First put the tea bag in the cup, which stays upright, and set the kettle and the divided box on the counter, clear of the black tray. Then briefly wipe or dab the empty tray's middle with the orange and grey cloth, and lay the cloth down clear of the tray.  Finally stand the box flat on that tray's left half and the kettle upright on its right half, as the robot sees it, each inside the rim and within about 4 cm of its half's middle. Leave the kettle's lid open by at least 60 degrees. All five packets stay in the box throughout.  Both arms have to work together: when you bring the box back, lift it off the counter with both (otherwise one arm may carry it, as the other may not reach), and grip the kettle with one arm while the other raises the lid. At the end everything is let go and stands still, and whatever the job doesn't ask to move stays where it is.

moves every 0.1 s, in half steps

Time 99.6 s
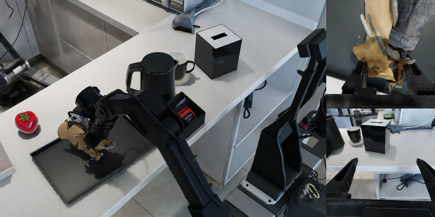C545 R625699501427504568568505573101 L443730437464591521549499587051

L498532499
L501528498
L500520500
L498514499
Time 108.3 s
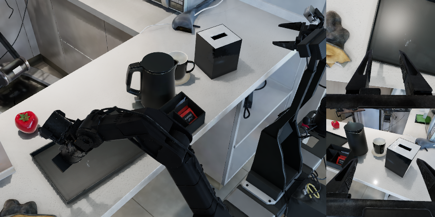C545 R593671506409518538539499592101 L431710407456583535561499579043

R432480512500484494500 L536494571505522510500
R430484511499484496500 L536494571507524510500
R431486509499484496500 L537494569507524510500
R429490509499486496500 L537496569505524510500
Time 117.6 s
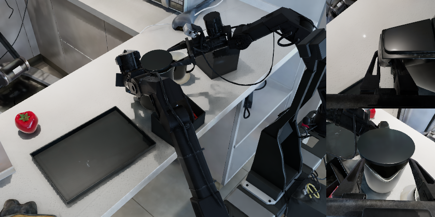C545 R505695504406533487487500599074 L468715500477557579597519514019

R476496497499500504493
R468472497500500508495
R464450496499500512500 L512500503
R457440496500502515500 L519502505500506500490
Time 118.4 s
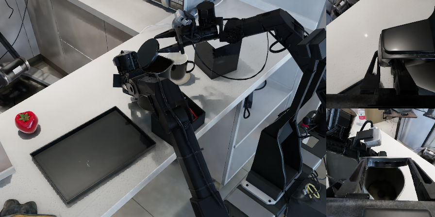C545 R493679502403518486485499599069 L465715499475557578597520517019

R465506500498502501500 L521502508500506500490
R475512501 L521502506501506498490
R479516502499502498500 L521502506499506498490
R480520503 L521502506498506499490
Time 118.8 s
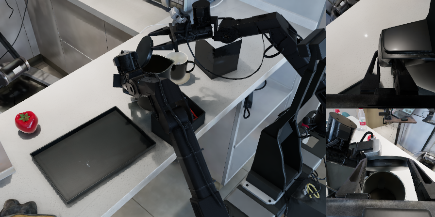C545 R489676501402515485485499599069 L466715499475556579597520517019

R480522503499502498500 L521504506498506499490
R483520501 L519504505499506498490
R483520501 L517502505499506498490
R483514501 L515502504
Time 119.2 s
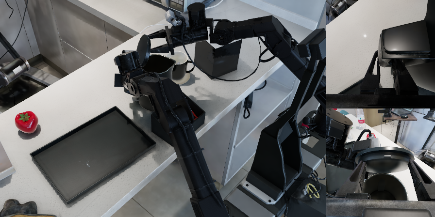C545 R485680502402517486486500599069 L467715500476557579597519515019

R487498501499500502500 L512504503
R493494502 L510504503
L510502503
R500496500 L508502502
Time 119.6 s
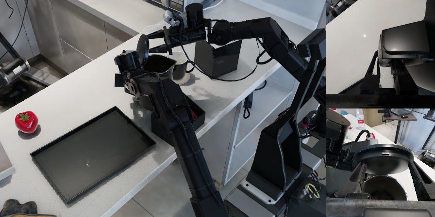C545 R484680502402517486486500599069 L467715500477557579597519515019

R500496500 L508502502
L508500502
L508500502
L508500502
L508502502
L508502502
L508500502
L508500502
L508502502
L508502502
R528496504 L508502502
R554494507501500496500 L508500502
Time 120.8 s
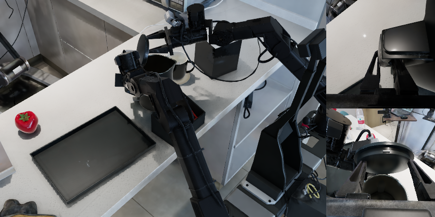C545 R487680502402517486486500599069 L468715500477557579597519514019

R573492508500500492500 L509474507504502501490
R575486513 L507446510508500502490
R575494513502502494500 L506422514511498505490
R575502513502502492500 L501398517516498509490
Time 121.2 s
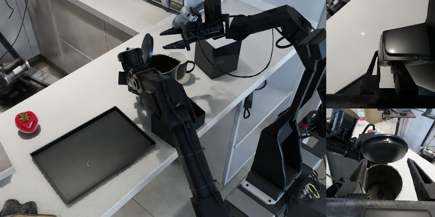C545 R501677504403520487487500599069 L471714501479561577598519512019

R576500511500500492500 L488378507521490508490
R575496513500500494500 L476358495523482507490
R573502506499508489500 L464348473527474508490
R545510502498508491500 L468356481531482509490
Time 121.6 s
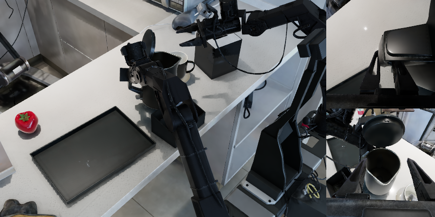C545 R513676506403523489488501599069 L471710499474564573596519518020

R545514494498508487500 L467354470530480511490
R550532485493514479500 L462364452529470508490
R553548474491520474500 L458370436526464510490
R543548458493520475490 L458372430526460510490
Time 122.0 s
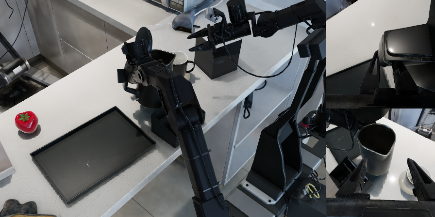C545 R523681504407536500502506600066 L467703488460563566591521535020

R536554454492522471490 L458372430530456511490
R525554455490522470462 L462376431530456511490
R518552457490522470466 L463382431530454511490
R513548460492522471480 L467392434530454511490
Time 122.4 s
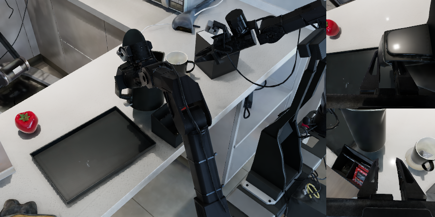C545 R528691496417554513522511597028 L463698474441562552577523559020

R509544461492520471500 L471400435528454510490
R507544460492520471500 L473408436528454510490
R505546462494522471500 L474412438528456512490
R505546460494522471500 L474416437528456512490
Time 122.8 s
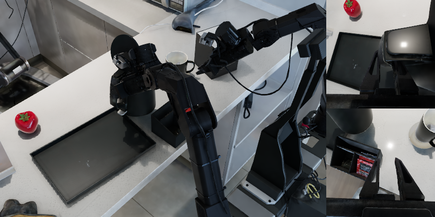C545 R530700490433571522542511590026 L460697461428561534557524578020

R505548460492522471500 L475420435528454512490
R504552457492522471500 L476428431527454514490
R504556455492522471500 L477434429527454514490
R507558452493518473500 L477442427525456513490
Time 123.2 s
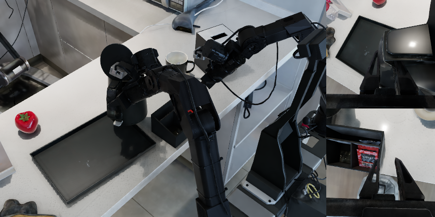C545 R531710482452584526559508580026 L459698448421560513534525591020

R509558453494516476500 L476446424525456513490
R515556454496514478500 L473456426525460513490
R516554457495512480500 L471462425523462515490
R512532474498506487500 L473478434522464517490
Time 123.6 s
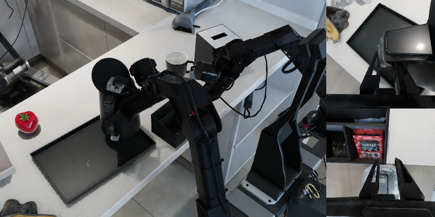C545 R534721473467591527568502573026 L458702434420559497514524596020

R503512490 L474490445522464517490
L476502468520474516490
L477502487520482516490
L478490498520486516490
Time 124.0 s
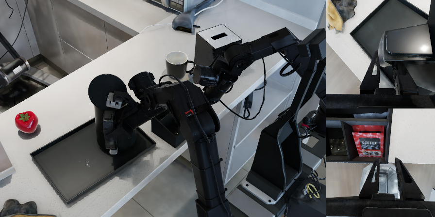C545 R534722473469591527568501573026 L457710428420559489504523597020

L482482499516488515490
L485486496513490512490
L486492492510490509490
L485490494508492509490
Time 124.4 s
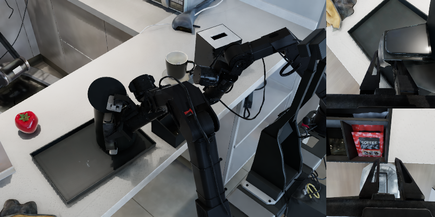C545 R534722473469591527568501573026 L457712428419558489501519598020

L488492492505494505490
L488496490503494505490
L490498491501494502490
L493502490501494502490
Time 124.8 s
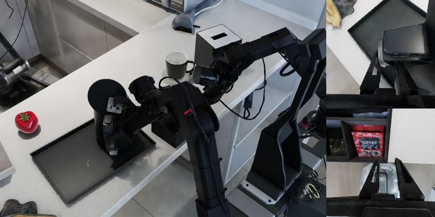C545 R534722473469591527568501573026 L457713427419558489500519598019

L493504490499494502490
L493506490
L493502490
L492498491
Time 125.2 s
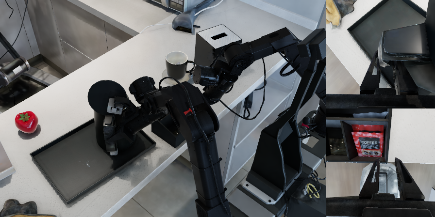C545 R534722473469591527568501573026 L457713427419558489499518598019

L492498491
L492498491
L492498491
L491498493
L493498494
L495498495
L495498495
L495498495
L495498495
L495498495
L495498495
L495498495
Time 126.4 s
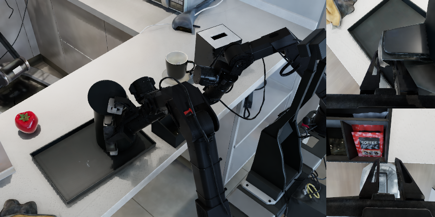C545 R534722473469591527568501573026 L457713427419558488499518598019

L495500496
L495500496
L497500497
hold
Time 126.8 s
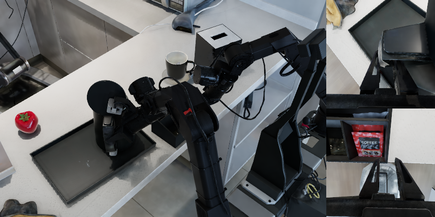C545 R534722473469591527568501573026 L457713427419557488498518598019

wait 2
L499500498501500498522
L498500499501500498522
L501500502501500498517
L508502509
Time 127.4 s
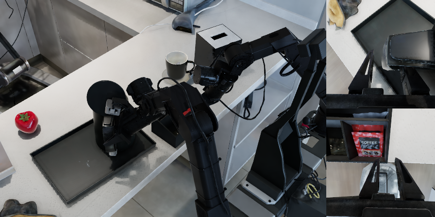C545 R534722473469591527568501573026 L455713425419556486496519598040

L507502510
L507504510
L507504510
L529490515
L551474517
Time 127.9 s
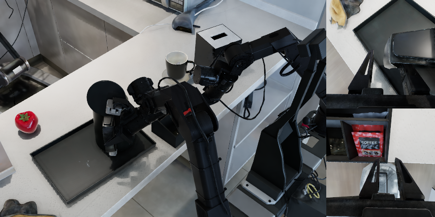C545 R534722473469591527568501573026 L458712425419557484494520598040

L568476526503516497486
L571484529507524496486
L573502523510532495492
L573516523512540495500
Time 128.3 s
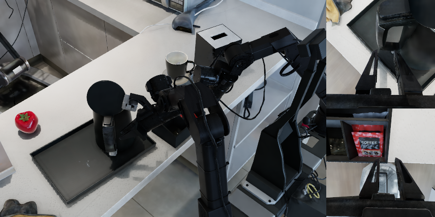C545 R534722473469591527568501573026 L469711429418558498509517598027

L574520519512542495500
L574520517510542493500
L572520518510542493500
L572520518512542493500
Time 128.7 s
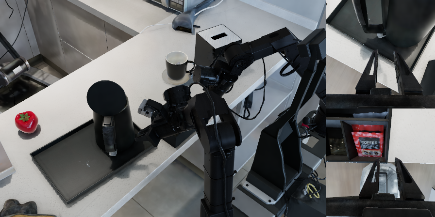C545 R534722473469591527568501573026 L481716432423559522535510593027

L574522517512542495500
L574522517510542495500
L576524519508540494500
L574522523508538494500
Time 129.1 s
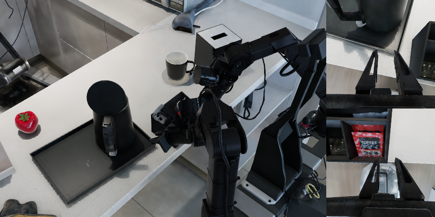C545 R534722473469591527568501573026 L493720434432559544557504582027

L551514517505526495500
L545510519504516495500
L547510526503516497500
L548510528503516497500
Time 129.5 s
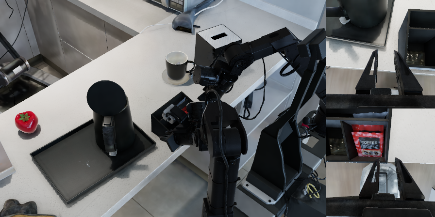C545 R534722473469591527568501573026 L501721438438558552565501576027

L536512519501512496500
L530510517499508496500
L528508518499506498500
L528506518501508498500
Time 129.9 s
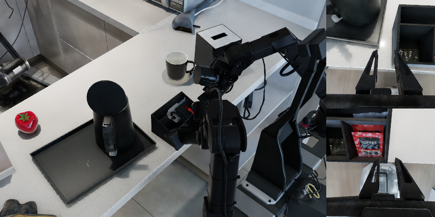C545 R534722473469591527568501573026 L504722440439558553566501575027

L529506516501508498500
L527506516499506498500
L526506518499506496500
L524506517499506496500
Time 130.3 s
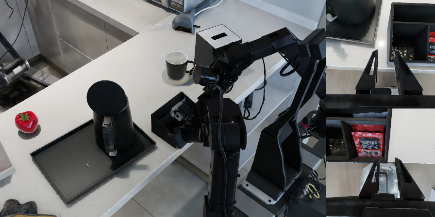C545 R534722473469591527568501573026 L506723442439558554567500575027

L521506512499506498500
L516504509501506498500
L515504506501506498500
L513504506
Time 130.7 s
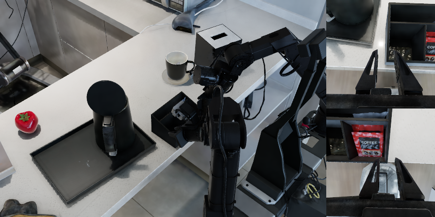C545 R534722473469591527568501573026 L507723443439558554567500574027

L513504504499506498500
L513504504499504498500
L513504504
L515504504499506496500
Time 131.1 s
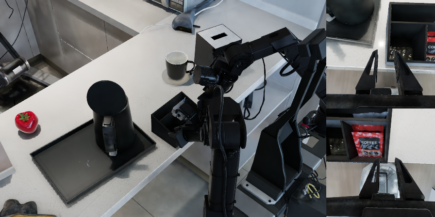C545 R534722473469591527568501573026 L507723443439558554567501575027

L515504506499506496500
L513502506501506496500
L513502506501506496500
L513502504499506498500
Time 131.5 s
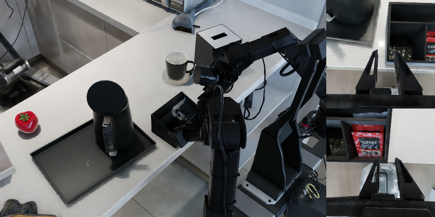C545 R534722473469591527568501573026 L507723443439558554567501574027

L513502504499506498500
L513502506
R495526505502504501500 L507520512501506496500
R491548508503506503500 L503532520501506496500
R498544506 L502534513497506497500
R500542508 L501532513495506496500
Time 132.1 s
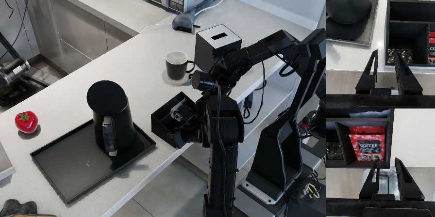C545 R533728473468590529569502572026 L506726445440558555567499574027

R493536510 L499528516497506495500
R492534512 L499526516499506498500
R497530510 L502522515499506498500
R500518506 L502520513499506498500
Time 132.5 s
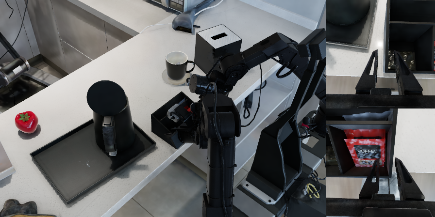C545 R531732474467590529570502572026 L504729447440558555568499574027

R501508502 L502518513499506498500
R501504502 L503516511499504498500
R501504502 L503516511497504497500
R501504502 L502516513499506496500
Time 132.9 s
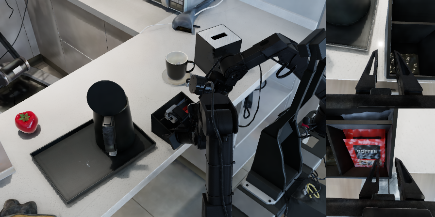C545 R531733474468590529570502572026 L502732449440558555567500574027

R501504502 L504512514499506496500
R501504502501500498474 L508508509499506498474
R501506504501500498474 L510506509499506498474
R499506502501500498487 L510506507499506498488
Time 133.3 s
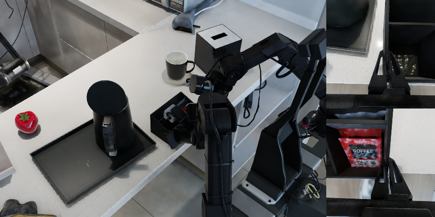C545 R531733475468590529569501572005 L501733450441559555568500573005

R500506500 L510504507
R500506500 L511504505
R500506500 L511504505
R500506500 L511504505
R500506500 L511504505
R500506500 L511504505
R500506500 L509504505
R500506500 L507504504
R500506500 L507504504
R500506500 L507504504
R500504500 L507504504
R500506500 L505504504
R500506500 L506504502
R500504500 L506504502
R500506500 L508504502
R500506500 L506504502
R500504500 L505504504
R500482500499502502496 L505480504502502499497
R500458500498502506496 L507456504504502499497
